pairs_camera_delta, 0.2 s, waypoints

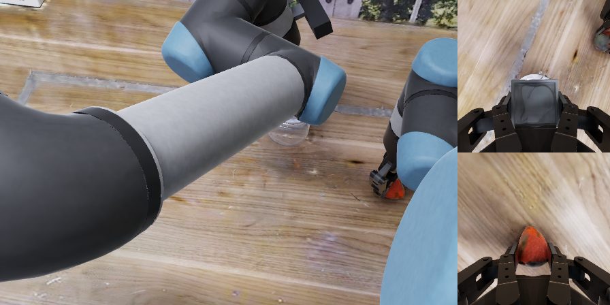R 275 49 897, 0 56 83, -73 57 -39, 36. L 109 -116 884, 33 45 83, 27 80 -54, 52. Camera 796, 0 -56 -83

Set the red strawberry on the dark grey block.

R: position x=+0 y=-3 z=-4 grip=-36 | L: position x=+0 y=-1 z=-2 grip=+33
